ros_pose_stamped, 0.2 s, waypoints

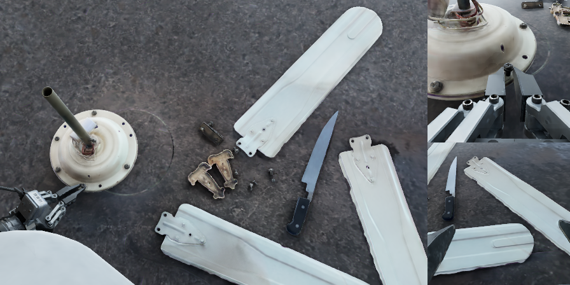R 289 -200 208, 79 15 -60, 16 -99 -3, 101. L 188 400 61, 91 -15 -40, -17 -99 0, 10. Camera 111 -15 1172, 28 21 -94, 60 -80 0
right_pose: {position: {x: 0.2894, y: -0.2004, z: 0.2075}, orientation: {x: -0.892, y: -0.067, z: -0.444, w: 0.049}}
right_gripper: {position: 0.1014}
left_pose: {position: {x: 0.1882, y: 0.3998, z: 0.0612}, orientation: {x: 0.832, y: -0.071, z: 0.548, w: 0.046}}
left_gripper: {position: 0.0097}

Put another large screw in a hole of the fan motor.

left_pose: {position: {x: 0.1905, y: 0.4001, z: 0.0600}, orientation: {x: 0.832, y: -0.069, z: 0.548, w: 0.047}}
left_gripper: {position: 0.0000}
